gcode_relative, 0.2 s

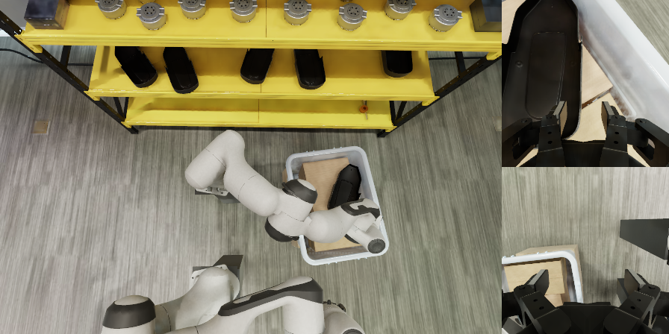R 338 -252 711, 0 -2 -100, -100 0 0, 85. L 675 61 318, 19 42 -89, 91 -42 -1, 40. Camera 125 4 1648, 0 23 -97, 100 -2 0

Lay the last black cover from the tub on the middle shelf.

T2 G91 G1 X3.9 Y11.4 Z-24.2 A-0.4 B0.0 C-0.4 S39.7
